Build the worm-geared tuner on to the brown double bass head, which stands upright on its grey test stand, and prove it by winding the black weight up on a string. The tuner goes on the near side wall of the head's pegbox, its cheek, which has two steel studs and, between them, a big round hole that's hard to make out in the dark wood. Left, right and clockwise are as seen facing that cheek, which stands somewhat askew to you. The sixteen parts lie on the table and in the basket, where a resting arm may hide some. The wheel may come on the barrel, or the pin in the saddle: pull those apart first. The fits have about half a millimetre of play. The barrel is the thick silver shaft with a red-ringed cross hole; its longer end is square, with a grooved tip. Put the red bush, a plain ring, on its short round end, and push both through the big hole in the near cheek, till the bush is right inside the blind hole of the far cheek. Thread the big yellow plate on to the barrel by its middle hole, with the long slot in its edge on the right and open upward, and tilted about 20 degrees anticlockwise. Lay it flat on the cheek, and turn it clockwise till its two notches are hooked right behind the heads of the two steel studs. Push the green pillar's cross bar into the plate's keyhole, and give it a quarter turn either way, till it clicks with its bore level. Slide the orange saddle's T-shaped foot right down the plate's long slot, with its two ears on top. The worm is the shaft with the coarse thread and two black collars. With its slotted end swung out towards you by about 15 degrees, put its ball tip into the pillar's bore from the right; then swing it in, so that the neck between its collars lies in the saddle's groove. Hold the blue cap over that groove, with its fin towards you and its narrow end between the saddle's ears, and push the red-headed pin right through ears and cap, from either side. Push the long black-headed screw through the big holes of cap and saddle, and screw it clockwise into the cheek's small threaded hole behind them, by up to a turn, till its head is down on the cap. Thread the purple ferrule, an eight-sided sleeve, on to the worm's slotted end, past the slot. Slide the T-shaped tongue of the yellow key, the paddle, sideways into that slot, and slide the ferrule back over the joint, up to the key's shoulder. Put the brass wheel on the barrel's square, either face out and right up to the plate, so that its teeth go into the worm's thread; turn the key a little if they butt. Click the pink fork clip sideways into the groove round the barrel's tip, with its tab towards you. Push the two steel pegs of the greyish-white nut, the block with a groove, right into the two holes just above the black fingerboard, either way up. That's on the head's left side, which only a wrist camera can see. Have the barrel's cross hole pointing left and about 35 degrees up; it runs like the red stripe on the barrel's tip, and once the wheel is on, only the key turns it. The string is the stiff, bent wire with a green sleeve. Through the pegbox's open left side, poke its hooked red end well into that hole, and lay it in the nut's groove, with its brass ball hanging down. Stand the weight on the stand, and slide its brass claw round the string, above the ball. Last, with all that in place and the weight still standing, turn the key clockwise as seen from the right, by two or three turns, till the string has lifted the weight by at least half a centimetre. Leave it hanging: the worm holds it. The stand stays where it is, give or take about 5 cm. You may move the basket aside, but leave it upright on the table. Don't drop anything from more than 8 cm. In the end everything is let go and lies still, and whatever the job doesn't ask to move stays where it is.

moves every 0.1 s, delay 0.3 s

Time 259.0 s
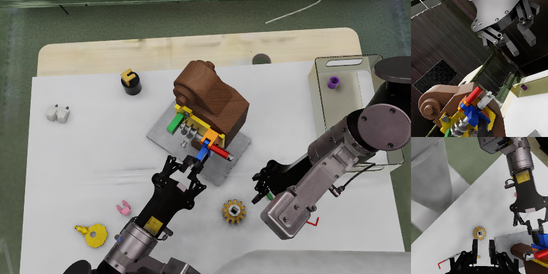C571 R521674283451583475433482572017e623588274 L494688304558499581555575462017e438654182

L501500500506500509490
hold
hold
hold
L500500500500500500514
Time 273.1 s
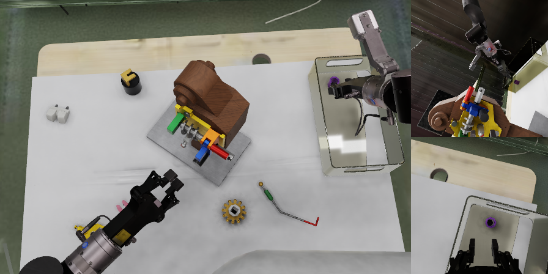C571 R575722357487586549597499526026e622619271 L486687296573498569530590470024e420648185

R501507504500502501500e496509500
R501508503
R501507504500502500500
R501506504
R500504503500502500500
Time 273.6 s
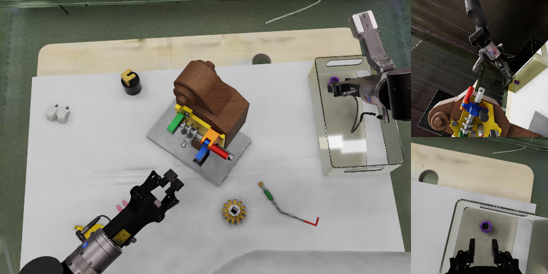C571 R576726359489586549598500522026e619622273 L486687296573498569530590470024e420648185

R500502501
hold
hold
hold
hold
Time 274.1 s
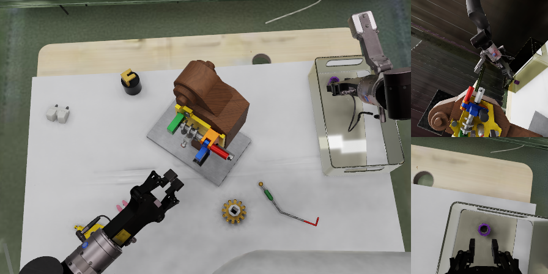C571 R577728360490587549598500520026e618624274 L486687296573498569530590470024e420648185

R500503502500503500505
R500506504500507500505
R499507504500508500500
R498507503500507501500
R499507503500507501500
R500508503499508500500
R499509504499505500500
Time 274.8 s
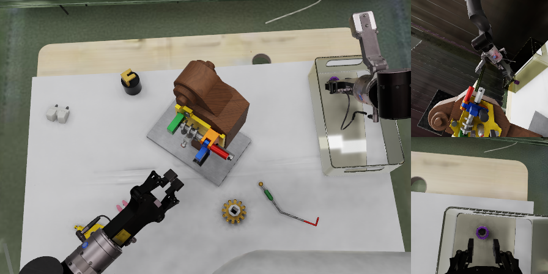C571 R577730362496586550600500508030e615627275 L486687296573498569530590470024e420648185

R498509505
R500506503
R500505503
R500506504
R499507503
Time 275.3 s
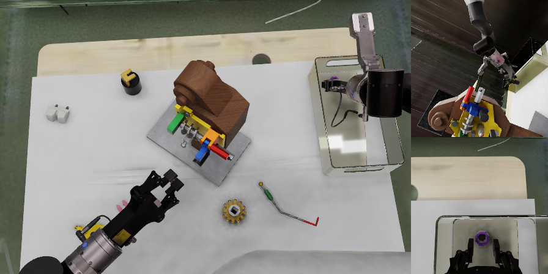C571 R577734364499587550600501502030e611630276 L486687296573498569530590470024e420648185

R500506502
R500505502
R500505502
R500506501
R500504500500499500469
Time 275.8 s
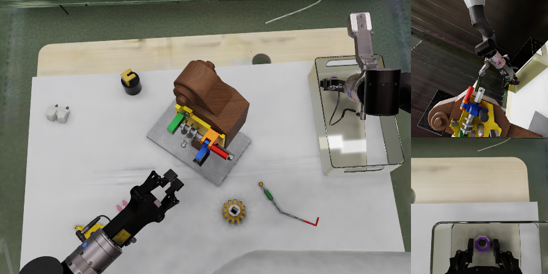C571 R577736366498587550600501502030e609631277 L486687296573498569530590470024e420648185

R500502500500499500470
R500501499500500499479
R500501499500500499479
R499501499500500500479
hold
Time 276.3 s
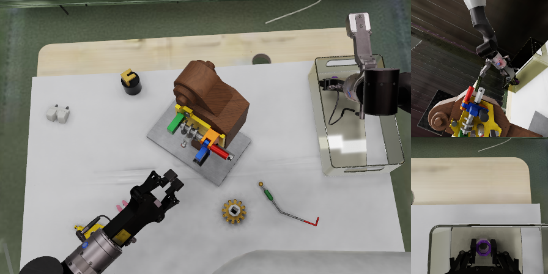C571 R577737366499587550600500502022e608631277 L486687296573498569530590470024e420648185

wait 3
R503490496
R506480494
R507466489504498502490
R503458484507497505490
R496465477511496507490
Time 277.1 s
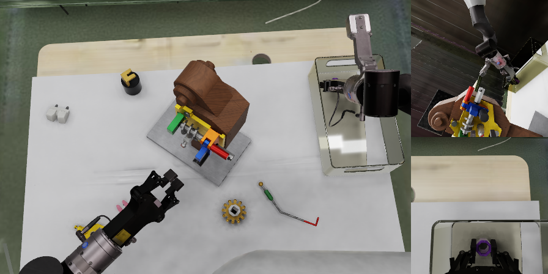C571 R578734364499587549600500502022e612629274 L486687296573498569530590470024e420648185

R488472476514495509490
R483480470513494510490
R485482470513495510490e520498467
R484483469513495510490e516500470
R483483470512495510490
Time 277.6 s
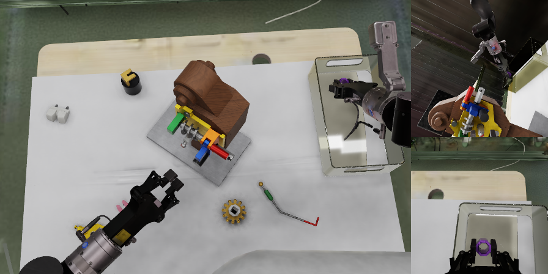C571 R573717354482573566598513512022e627622262 L486687296573498569530590470024e420648185

R482484471512495509490
R482485472513495509490
R489494481507496505490
R489494481506496505490
R482485480512496508490
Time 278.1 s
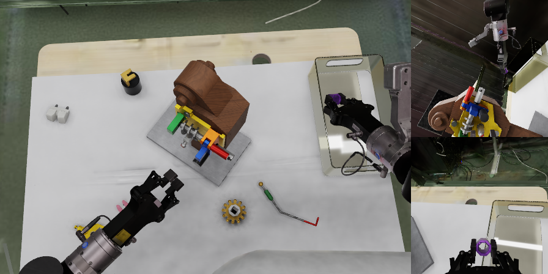C571 R563706340464549579593526526022e634622251 L486687296573498569530590470024e420648185

R488494482507497505490
R486495481506496505490
R481486480512495508490
R486494483507497506490
R486496483506497505490
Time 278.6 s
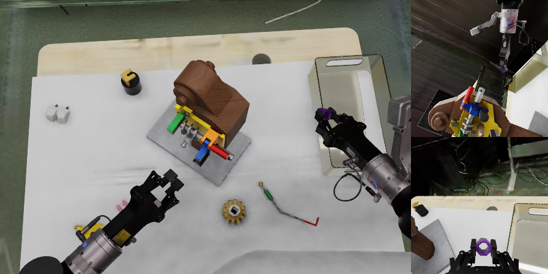C571 R557700332454532583588531537022e634624248 L486687296573498569530590470024e420648185

R480487481512495508490
R485495484507497505490
R486496484507497505490e494516492
R480488481512495508490e491522490
R485495485507497506490
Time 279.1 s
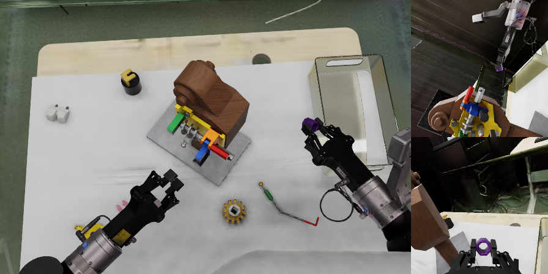C571 R547694322445510583580534549022e631631246 L486687296573498569530590470024e420648185

R485495486507498505490
R479488483512496508490
R483494487507497506490
R483495487508497505490e488520485
R478489484512496508490e483527481
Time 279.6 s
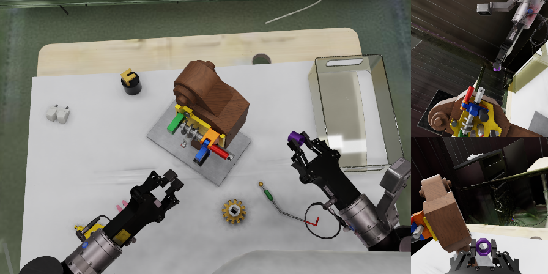C571 R538689313439488579572535561022e627639243 L486687296573498569530590470024e420648185

R485496487507498506490
R484496488507498505490
R481492487510497506490
R483495487508498506490
R487498495505499504490
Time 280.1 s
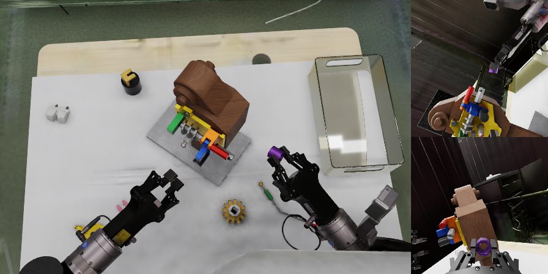C571 R529685306437470571564531570022e620649237 L486687296573498569530590470024e420648185

R488498500503500503490
R489497501503500502490e484511490
R490498500503499502490e485510489
R493500501
R494500502502500501490
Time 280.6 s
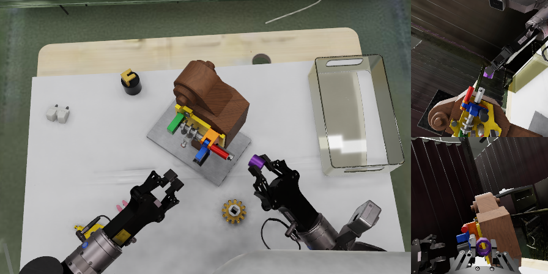C571 R520682302437457565558529576022e610658228 L486687296573498569530590470024e420648185

R494499501
R492499501502499501490e486508489
R493499501502499501490e483509485
R499501502
hold
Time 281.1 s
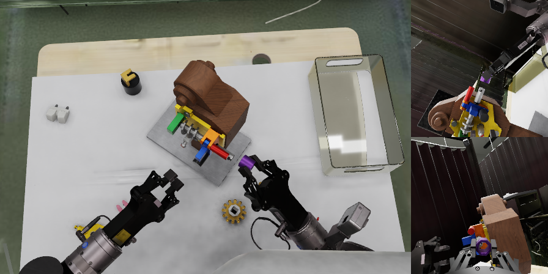C571 R516681302436454562556527578022e606661226 L486687296573498569530590470024e420648185

hold
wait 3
R499500501497500502490
R498500501494500504490
R496500499493499505490e494501485
R496500498492499504490e493502481
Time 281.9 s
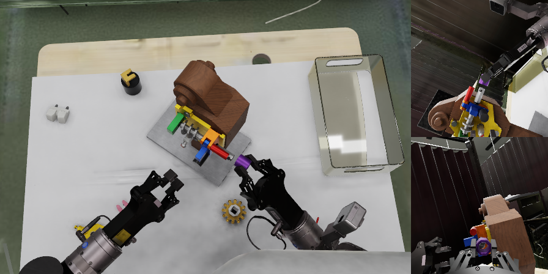C571 R516682303438454563557529577022e602663221 L486687296573498569530590470024e420648185

R500500501492501504490
R500500501493501505490
R500500501496500503490
R498499499e497500493
Re496501493
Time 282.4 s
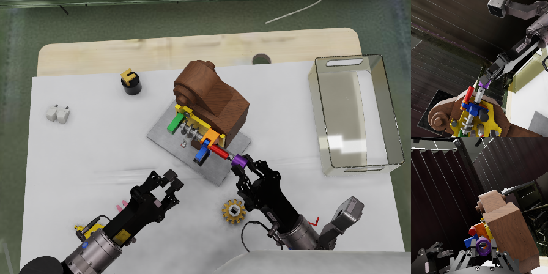C571 R515682304441458569554544572022e601663216 L486687296573498569530590470024e420648185

hold
hold
hold
hold
R499499500
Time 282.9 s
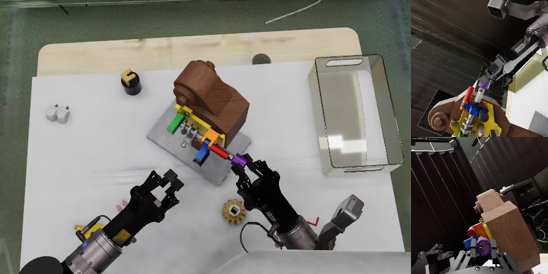C571 R514682303441459569553545572022e599663214 L486687296573498569530590470024e420648185

R498500501
R498500502e491502491
R498500502501501499490e490503490
R500501502502502498490
R500501502504501497490
R500500502504500497490
R499499503504500497490e492502496
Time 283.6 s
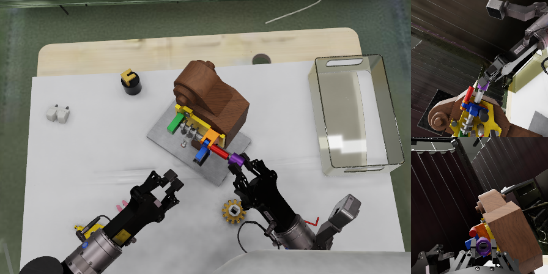C571 R513682303440458569554543573022e597664213 L486687296573498569530590470024e420648185

R499500503505500496490e489503495
R500500503504501497490
R500500503504501497490
R499500502503501498490
R499500503503501498490
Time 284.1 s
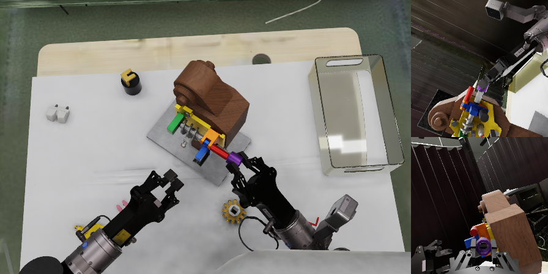C571 R512682304437456565556532576022e593665212 L486687296573498569530590470024e420648185

R497500504e489503496
R496500506e487503496
R497500505
R496499504
R495499505
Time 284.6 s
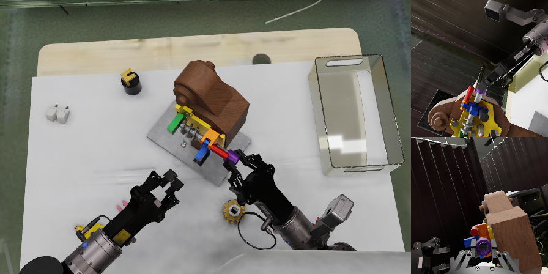C571 R511682305437456563557528577022e591666212 L486687296573498569530590470024e420648185

R496499505
R497499504e491502497
R497499504e489502496
R499500503
R499500502
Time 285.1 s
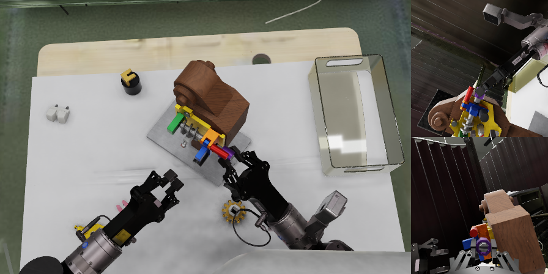C571 R508682307436456563557528577022e588667212 L486687296573498569530590470024e420648185

R499499502
R499499503
R499499503
R499499503
R499499502e494501498
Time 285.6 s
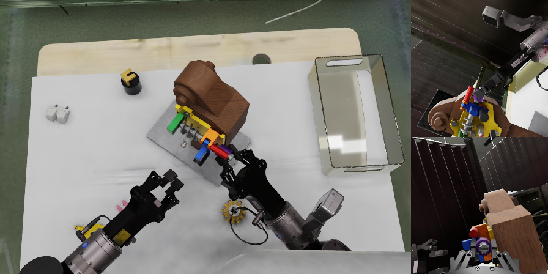C571 R508682308437456564557528577022e585667211 L486687296573498569530590470024e420648185

R500499502e494501497
hold
hold
hold
hold
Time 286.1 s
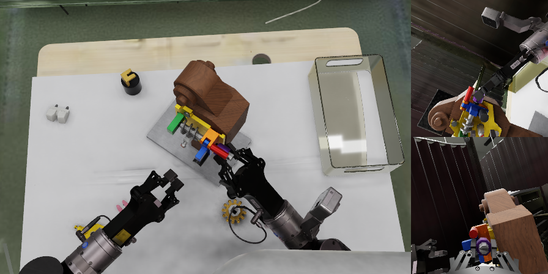C571 R507682308437456564557528577022e584667211 L486687296573498569530590470024e420648185

R501499501500500500514
R501500501500500500508
R501500501500500500505
hold
hold
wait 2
